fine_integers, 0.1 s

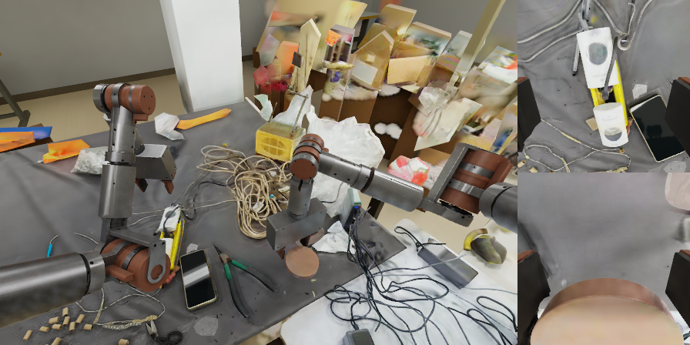R 533 -93 96, 0 0 -100, 44 -90 0, 67. L 666 286 209, 14 -3 -99, -14 -99 1, 71. Base. Camera 152 0 691, 76 -1 -65, -2 -100 -1
53289,-9271,9569,-30575,-7063,-27,6712,66574,28639,20872,31042,-2128,2184,7134,0,0,0

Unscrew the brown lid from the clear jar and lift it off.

53416,-9180,8403,-30559,-7012,-58,6101,66574,28641,20883,31044,-2120,2192,7198,-5,-2,1
